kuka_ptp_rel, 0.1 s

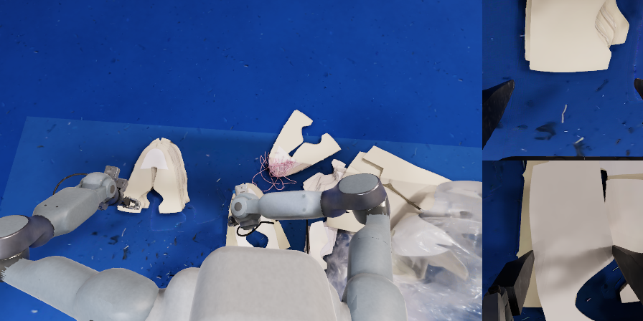R joints -4 78 -88 83 138 -11 55, 294 23 70, 1 1 -100, 22 -98 -1, 72. L joints 21 -22 62 -75 -92 39 -7, 323 476 75, 1 0 -100, -7 -100 0, 100. Camera 61 27 1447, 33 2 -94, 7 -100 1

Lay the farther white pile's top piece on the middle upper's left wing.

R: PTP_REL {A1 -1.16, A2 -0.05, A3 0.67, A4 -0.88, A5 -0.31, A6 1.43, A7 -0.04}
R: GRIP(65.9)
L: GRIP(101.4)
